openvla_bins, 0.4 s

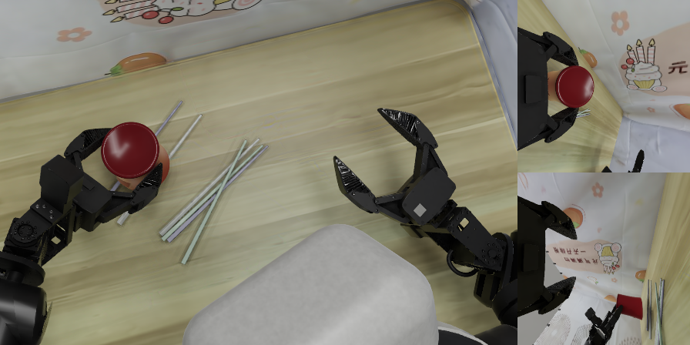R 135 -61 920, -72 -69 -8, -68 72 -14, 92. L -189 -43 1030, 51 -59 63, 81 58 -12, 89. Camera 1123, 0 -20 -98

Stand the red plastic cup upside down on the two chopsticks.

128 128 128 128 128 128 255 126 131 139 128 128 128 189
